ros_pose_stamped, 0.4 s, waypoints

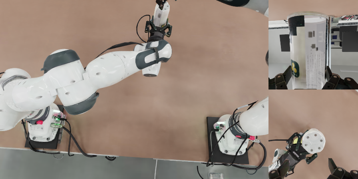R 505 -101 377, 1 1 -100, 68 -73 0, 85. L 541 -83 234, 99 -13 1, 13 99 2, 75. Camera -160 24 1071, 31 1 -95, 7 -100 1
right_pose: {position: {x: 0.5046, y: -0.1014, z: 0.3767}, orientation: {x: -0.930, y: -0.366, z: -0.005, w: 0.003}}
right_gripper: {position: 0.0848}
left_pose: {position: {x: 0.5409, y: -0.0830, z: 0.2343}, orientation: {x: 0.050, y: 0.704, z: -0.039, w: 0.708}}
left_gripper: {position: 0.0746}

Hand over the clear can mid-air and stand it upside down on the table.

right_pose: {position: {x: 0.5176, y: -0.1018, z: 0.3702}, orientation: {x: -0.931, y: -0.364, z: -0.001, w: 0.000}}
right_gripper: {position: 0.0854}
left_pose: {position: {x: 0.5396, y: -0.0868, z: 0.2294}, orientation: {x: 0.060, y: 0.706, z: -0.052, w: 0.704}}
left_gripper: {position: 0.0342}
